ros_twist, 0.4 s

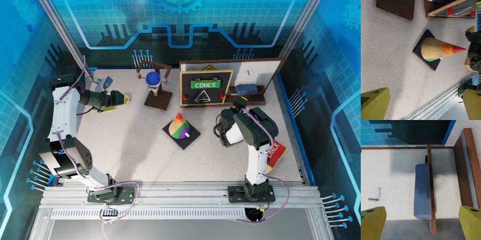R 410 -310 115, 76 -65 -5, -5 2 -100, 74. L 316 255 265, 24 -65 -72, -12 -75 64, 75. Camera -158 -4 961, 50 0 -87, -1 -100 -1

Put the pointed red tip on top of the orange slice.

right_twist: {linear: {x: -0.025, y: 0.001, z: 0.003}, angular: {x: 0.00, y: 0.02, z: 0.02}}
right_gripper: {position: 0.075}
left_twist: {linear: {x: 0.000, y: 0.000, z: 0.000}, angular: {x: 0.00, y: 0.00, z: 0.00}}
left_gripper: {position: 0.075}
